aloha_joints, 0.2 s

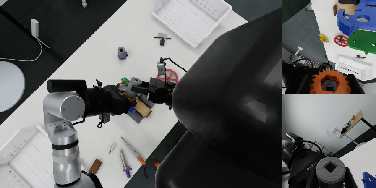R joints -4 -34 55 -129 90 34 56, 282 -8 345, 88 46 7, 33 -51 -80, 44. L joints -55 43 -26 -103 95 93 -59, 277 40 317, -37 -58 -72, 91 -10 -39, 62. Camera 170 86 932, 13 -14 -98, -75 -66 0
[-0.953, 0.746, -0.449, -1.797, 1.661, 1.616, -1.028, 0.67, -0.067, -0.591, 0.953, -2.252, 1.575, 0.593, 0.972, 0.48]

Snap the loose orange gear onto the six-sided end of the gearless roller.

[-1.051, 0.709, -0.515, -1.581, 1.785, 1.690, -0.916, 0.23, -0.067, -0.591, 0.953, -2.252, 1.575, 0.593, 0.972, 0.00]
